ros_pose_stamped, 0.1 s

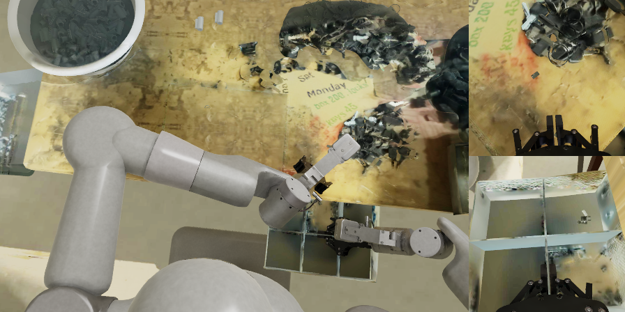R 194 -223 -58, 0 72 -70, 100 -1 0, 3. L 340 -184 13, 43 -37 -82, -65 -76 0, 3. Camera 151 -7 958, 21 2 -98, 11 -99 0
right_pose: {position: {x: 0.1943, y: -0.2227, z: -0.0581}, orientation: {x: -0.654, y: -0.648, z: -0.276, w: 0.275}}
right_gripper: {position: 0.0025}
left_pose: {position: {x: 0.3398, y: -0.1842, z: 0.0126}, orientation: {x: 0.895, y: -0.331, z: 0.282, w: 0.105}}
left_gripper: {position: 0.0031}

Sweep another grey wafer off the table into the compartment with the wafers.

right_pose: {position: {x: 0.1944, y: -0.2200, z: -0.0582}, orientation: {x: -0.654, y: -0.648, z: -0.277, w: 0.276}}
right_gripper: {position: 0.0000}
left_pose: {position: {x: 0.3329, y: -0.1799, z: 0.0099}, orientation: {x: 0.895, y: -0.330, z: 0.280, w: 0.106}}
left_gripper: {position: 0.0029}
